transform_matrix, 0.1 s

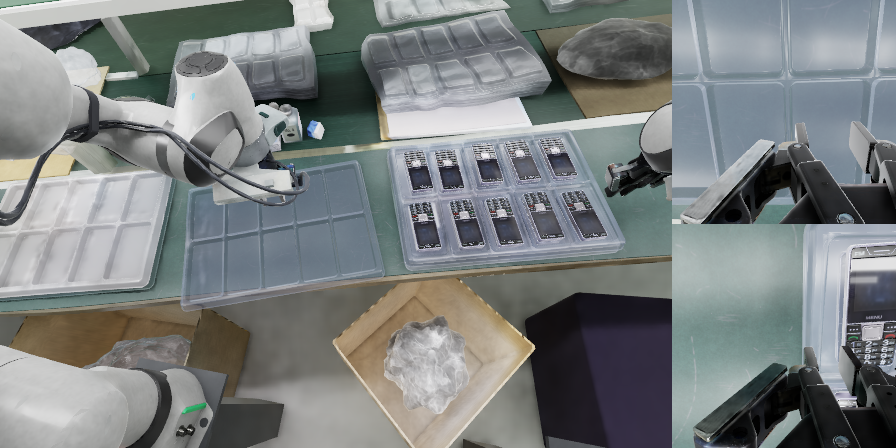R 543 -438 86, 9 2 -100, -22 98 0, 24. L 435 273 89, 1 -2 -100, -30 95 -2, 38. Camera 74 13 705, 45 16 -88, 17 -98 -9
right matrix: -0.971 -0.221 0.087 0.543 -0.220 0.975 0.020 -0.438 -0.090 0.000 -0.996 0.086; gripper: 0.024
left matrix: -0.955 -0.297 0.014 0.435 -0.297 0.955 -0.021 0.273 -0.007 -0.024 -1.000 0.089; gripper: 0.038

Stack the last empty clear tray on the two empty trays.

right matrix: -0.971 -0.221 0.088 0.543 -0.220 0.975 0.020 -0.438 -0.090 0.000 -0.996 0.086
left matrix: -0.949 -0.316 -0.007 0.443 -0.316 0.949 0.002 0.252 0.006 0.005 -1.000 0.080
